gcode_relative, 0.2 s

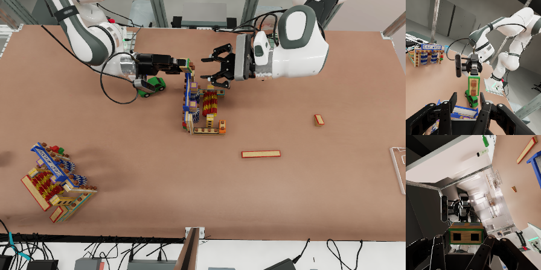R 394 -40 379, 11 99 12, -35 15 -92, 64. L 415 24 392, -19 -91 -37, -92 4 38, 53. Camera 839 24 935, -32 0 -95, -1 100 0

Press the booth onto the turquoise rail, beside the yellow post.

T1 G91 G1 X-0.3 Y0.0 Z-1.0 A0.2 B-0.2 C-0.2 S24.1
T2 G91 G1 X-0.9 Y-3.5 Z-1.3 A0.0 B-0.3 C0.1 S53.8
